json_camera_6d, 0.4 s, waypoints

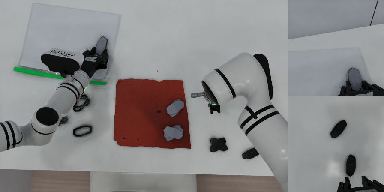R 185 6 779, 14 9 99, 13 99 -11, 30. L -139 -134 869, 24 -60 76, 97 20 -15, 30. Camera 843, -14 -9 -99
{"right": {"position": [0.185, 0.006, 0.779], "rotation": [0.981, -0.142, -0.129, 0.128, 0.986, -0.108], "gripper": 0.030}, "left": {"position": [-0.139, -0.134, 0.869], "rotation": [0.057, -0.772, -0.633, 0.969, 0.197, -0.152], "gripper": 0.030}}

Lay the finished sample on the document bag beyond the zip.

{"right": {"position": [0.199, 0.003, 0.781], "rotation": [0.987, -0.085, -0.137, 0.072, 0.993, -0.095], "gripper": 0.032}, "left": {"position": [-0.140, -0.129, 0.858], "rotation": [0.059, -0.778, -0.625, 0.968, 0.197, -0.154], "gripper": 0.045}}
